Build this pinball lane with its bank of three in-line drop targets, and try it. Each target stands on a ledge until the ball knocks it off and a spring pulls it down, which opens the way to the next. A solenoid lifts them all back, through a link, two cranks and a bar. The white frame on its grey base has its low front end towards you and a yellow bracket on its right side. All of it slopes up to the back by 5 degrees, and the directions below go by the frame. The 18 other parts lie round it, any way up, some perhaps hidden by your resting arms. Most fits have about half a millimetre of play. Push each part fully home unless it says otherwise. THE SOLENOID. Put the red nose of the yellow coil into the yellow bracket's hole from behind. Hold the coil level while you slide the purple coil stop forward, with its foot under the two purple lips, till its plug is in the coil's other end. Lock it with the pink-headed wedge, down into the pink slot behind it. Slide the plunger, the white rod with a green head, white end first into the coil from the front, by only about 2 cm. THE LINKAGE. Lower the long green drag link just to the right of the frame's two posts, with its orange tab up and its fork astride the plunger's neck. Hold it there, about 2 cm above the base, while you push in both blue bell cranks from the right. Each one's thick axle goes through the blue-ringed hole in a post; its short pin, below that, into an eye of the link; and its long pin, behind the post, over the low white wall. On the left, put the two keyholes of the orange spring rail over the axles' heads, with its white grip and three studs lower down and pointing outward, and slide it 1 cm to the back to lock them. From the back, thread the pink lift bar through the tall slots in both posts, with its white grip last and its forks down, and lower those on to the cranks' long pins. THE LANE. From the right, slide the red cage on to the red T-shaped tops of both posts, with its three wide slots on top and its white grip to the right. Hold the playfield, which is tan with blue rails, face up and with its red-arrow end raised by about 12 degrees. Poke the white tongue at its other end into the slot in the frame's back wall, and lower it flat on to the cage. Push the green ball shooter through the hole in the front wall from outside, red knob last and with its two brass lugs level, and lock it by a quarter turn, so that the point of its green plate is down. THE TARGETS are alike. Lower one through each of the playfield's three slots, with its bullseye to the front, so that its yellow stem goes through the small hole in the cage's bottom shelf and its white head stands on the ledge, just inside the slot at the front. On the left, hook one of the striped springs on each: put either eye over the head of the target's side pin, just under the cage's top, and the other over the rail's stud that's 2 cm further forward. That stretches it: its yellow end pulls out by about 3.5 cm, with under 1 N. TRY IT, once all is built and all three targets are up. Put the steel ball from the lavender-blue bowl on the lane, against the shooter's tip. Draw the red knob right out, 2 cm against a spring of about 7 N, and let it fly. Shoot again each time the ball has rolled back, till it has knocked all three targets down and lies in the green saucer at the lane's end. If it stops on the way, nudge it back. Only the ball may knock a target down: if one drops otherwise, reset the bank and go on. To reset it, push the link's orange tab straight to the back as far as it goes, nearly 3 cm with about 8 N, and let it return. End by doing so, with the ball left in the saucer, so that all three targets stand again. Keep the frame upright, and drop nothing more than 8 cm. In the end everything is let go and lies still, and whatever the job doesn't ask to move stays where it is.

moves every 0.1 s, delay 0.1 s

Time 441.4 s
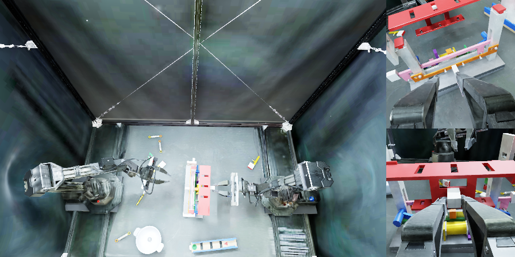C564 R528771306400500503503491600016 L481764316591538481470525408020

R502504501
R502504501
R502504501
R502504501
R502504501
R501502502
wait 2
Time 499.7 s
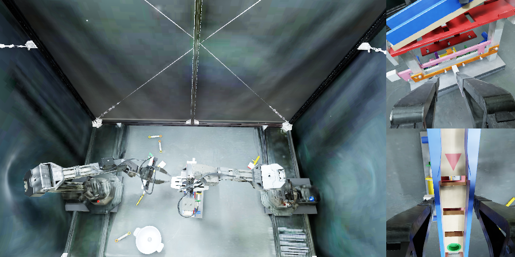C564 R504756300500599486400501505044 L481764316591538481470525408020

R502499499
R502499499
R502499499
R502499499
R502499499
R501499499
R502499499
R501498499
R501499499
R501498499
R501498499
R501498499
R501498499
hold
R501498499
R502499499
R502499499
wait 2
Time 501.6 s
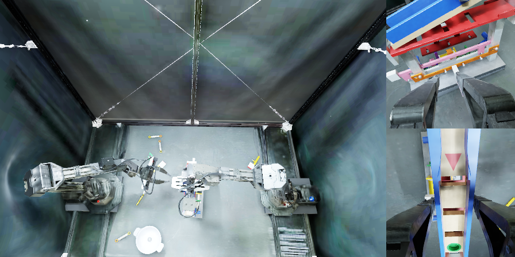C564 R505756300500599486400501505044 L481764316591538481470525408020

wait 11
R500500503
R501500505
R500500507
R500500509501500501490
R500500508
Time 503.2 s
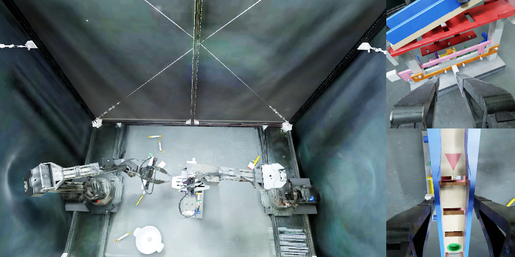C564 R505756301500599486400501503044 L481764316591538481470525408020

R500499505
R500499503
R500500503
R500499503
R500499503
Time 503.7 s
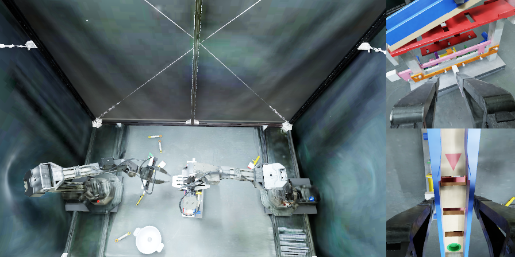C564 R505756302500599486400500503044 L481764316591538481470525408020

R499499503
R499499503
R499499503
R499499503
R499499503
R499499503
R499499503
R499503503503501500490
R499505503506501500490
R500507501507500499490
R501506501506500499490
R500506501505501500490
R500507502506501500490
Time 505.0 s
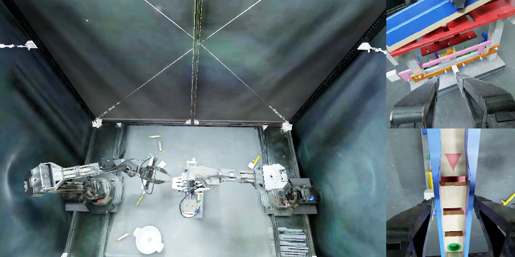C564 R505758302500600492400501503044 L481764316591538481470525408020

R500508502507501499490
R500505501505501499490
R500503502503501500490
R500503502
R500503502
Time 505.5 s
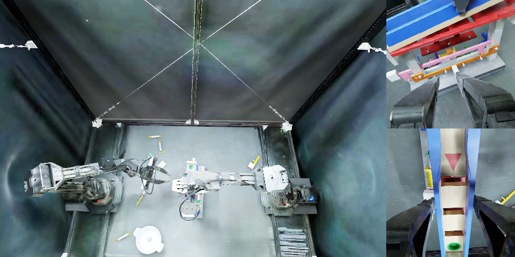C564 R505759302500600498400500503044 L481764316591538481470525408020

R500502502
R500502502
R500501502
R500501502
R500501502
R500501502
R500501502
R500501502
R500502502
R500501502
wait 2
R500503502503501499490
R499506502505501499490
R499508502506501499490
R500510502506501499490
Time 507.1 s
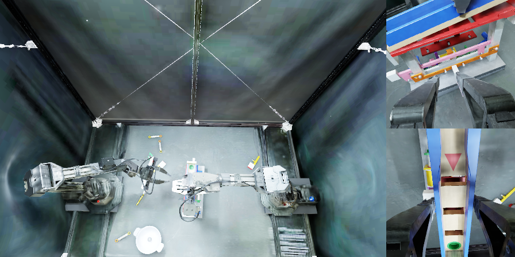C564 R505760302500600501400500504044 L481764316591538481470525408020

R499510502507500499490
R500510503506500499490
R500508503504500499490
R500506503
R501505503
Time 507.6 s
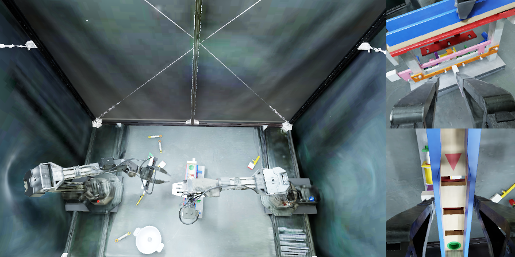C564 R505762302500600508400499504044 L481764316591538481470525408020

R501504502
R500504503
R501503502
R501503502
R500503502
R500503502
R500503502
R500503502
R500503502
R500503502
R501504502502500498490
R501504502
R501503503
R502503502
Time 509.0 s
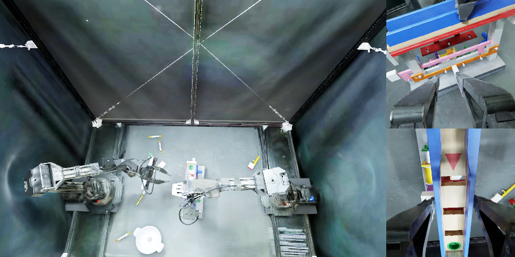C564 R505763302500600509400500504044 L481764316591538481470525408020

R502503502
R502503502
R501503503
R501503503
R502503502
R501503503
R502503502
R502503502
R501503503
R501503503
R502503502
R501503503
R501500502501500499516
R501497500501499499516
R501498501501500499514
R499498497
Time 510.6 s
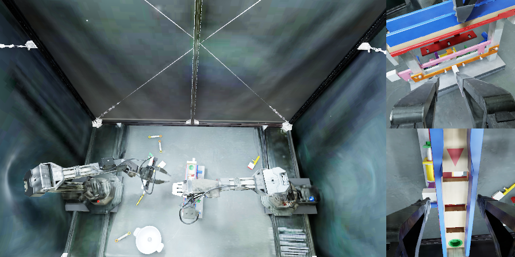C564 R506762303501599511400501505057 L481764316591538481470525408020

R498499496
R498499496
R498499496
R497498496
R497498496
R498499496
R498499496
R497499496
R497499496
R498499496
R498499496
R497493495 L495502511500498501524
R497487495 L490503522500496501524
R497482494 L484505533499493501514
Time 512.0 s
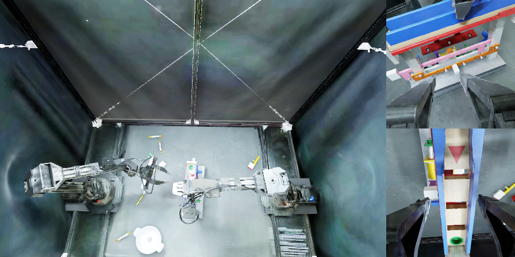C564 R506761304502599512400501505058 L481764318591538482471525408035

R497480493 L479506536498492501500
R497481492 L478507533498492502500
R503483499 L476508531498492502500
R508485506497499500500 L473510529497492503500
R510484510496500500500 L472510529497491503500
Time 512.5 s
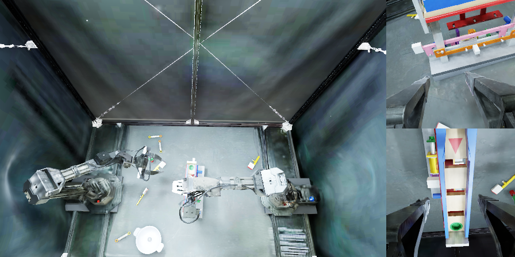C564 R507754304502599511400502505058 L472766333591540492481523405042

R519485518494502501500 L469511527496491503500
R526489522493502502500 L468511524496491503500
R527492522493502502500 L469511521495492503500
R529496521493503502500 L468512519495492502500
R532499517493502502500 L465515517494491502500
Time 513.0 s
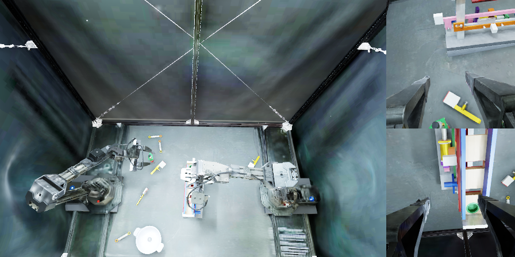C564 R516750314502600504400502509058 L459770345590543502493518402042

R530500515493502502500 L468515515494491503500
R532502513493503502500 L469517511493492502500
R534505512492504502500 L468520509492492502500
R533505510493504502500 L469521508492492501500
R533509511493504502500 L473524506493493500500
